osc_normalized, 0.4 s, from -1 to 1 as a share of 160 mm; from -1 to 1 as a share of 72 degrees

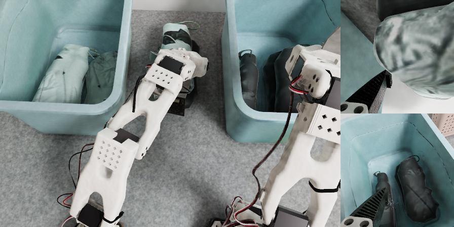R 230 -206 228, 71 -24 -66, -36 -93 -6, 84. L 328 -47 74, 57 -30 -76, 29 94 -16, 90. Camera 1 -2 563, 40 -1 -92, 0 -100 1

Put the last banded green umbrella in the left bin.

[0.000, 0.000, 0.000, 0.000, 0.000, 0.000, -0.52, 0.012, 0.043, -0.020, -0.007, -0.018, 0.029, 0.22]
